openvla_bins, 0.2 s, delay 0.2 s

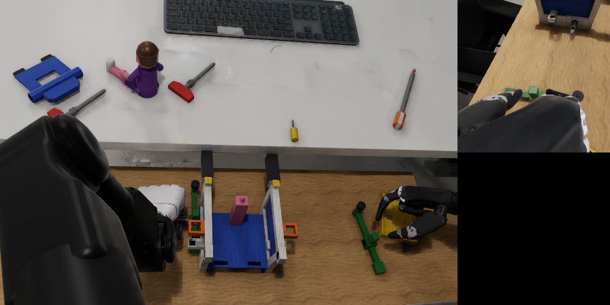R 281 133 906, -74 62 26, -39 -71 59, 32, tips -22 90 167, -23 141 175, -27 102 120, -46 104 116, -64 103 111. L -87 124 907, 17 51 85, -8 -85 53, 17, tips -5 95 163, -4 135 174, 7 99 121, 26 105 118, 44 109 116. Camera 713, 14 -57 -81

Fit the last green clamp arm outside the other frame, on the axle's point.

131 128 130 128 129 124 102 128 128 128 128 128 128 128 128 128 128 128 128 128 128 128 128 128 128 128 128 128 0 128 128 128 128 128 128 128 128 128 128 128 128 128 128 128
